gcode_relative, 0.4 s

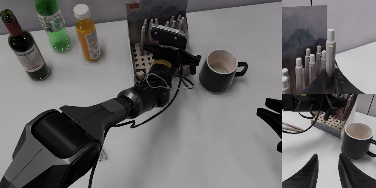R 244 -259 169, 74 57 -36, 61 -79 -1, 25. L 500 -130 125, 86 -48 -19, -49 -87 0, 9. Camera 13 38 697, 49 -7 -87, -13 -99 0

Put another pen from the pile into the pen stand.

T1 G91 G1 X0.0 Y0.0 Z0.0 A0.0 B0.0 C0.0 S24.8
T2 G91 G1 X0.5 Y1.2 Z-0.3 A0.0 B0.0 C0.0 S0.0
